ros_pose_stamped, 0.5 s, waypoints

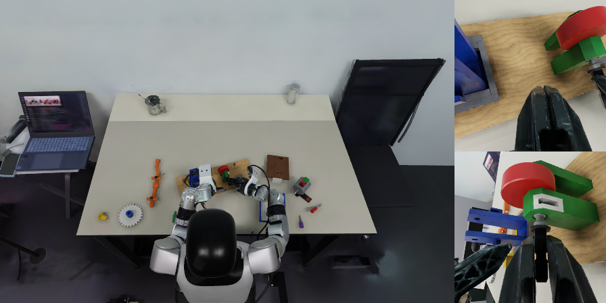R 366 -51 69, 52 78 -35, 13 -47 -87, 9. L 351 15 79, 66 -20 -72, -2 -97 25, 0. Camera -180 -18 1068, 57 -2 -82, 0 -100 2
right_pose: {position: {x: 0.3656, y: -0.0515, z: 0.0694}, orientation: {x: -0.816, y: 0.084, z: -0.267, w: 0.506}}
right_gripper: {position: 0.0085}
left_pose: {position: {x: 0.3507, y: 0.0146, z: 0.0786}, orientation: {x: 0.927, y: 0.033, z: 0.353, w: 0.123}}
left_gripper: {position: 0.0000}

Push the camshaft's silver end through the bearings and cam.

right_gripper: {position: 0.0000}
left_pose: {position: {x: 0.3320, y: 0.0358, z: 0.0606}, orientation: {x: 0.907, y: -0.080, z: 0.408, w: 0.071}}
